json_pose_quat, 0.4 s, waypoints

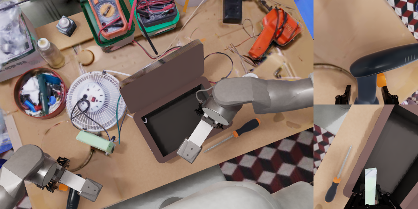R 225 -192 92, -1 -1 -100, 87 49 -1, 21. L 263 258 19, -8 9 -99, -65 75 12, 60. Camera 139 5 1097, 18 -8 -98, -41 -91 0
{"right": {"position": [0.225, -0.192, 0.092], "rotation": [0.002, -0.507, -0.862, 0.006], "gripper": 0.021}, "left": {"position": [0.263, 0.258, 0.019], "rotation": [0.022, 0.348, -0.936, -0.056], "gripper": 0.060}}

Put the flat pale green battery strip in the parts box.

{"right": {"position": [0.243, -0.122, 0.051], "rotation": [0.002, -0.457, -0.889, -0.001], "gripper": 0.004}, "left": {"rotation": [0.023, 0.348, -0.936, -0.056]}}
